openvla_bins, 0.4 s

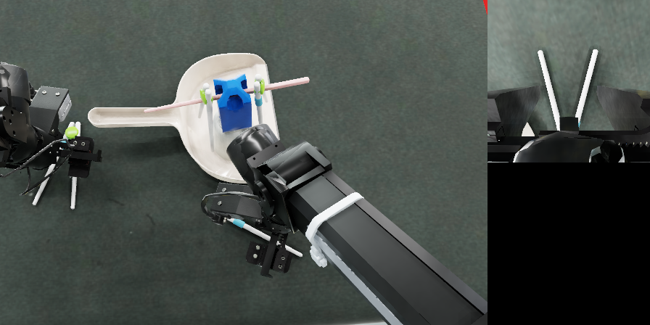R 54 100 701, 1 34 94, -29 90 -32, 71. L -292 -5 738, 2 13 99, -99 -13 4, 59. Camera 707, 0 -33 -94

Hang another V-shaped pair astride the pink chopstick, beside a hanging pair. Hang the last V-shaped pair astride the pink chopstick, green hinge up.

127 128 127 128 128 128 102 127 128 127 128 128 128 65
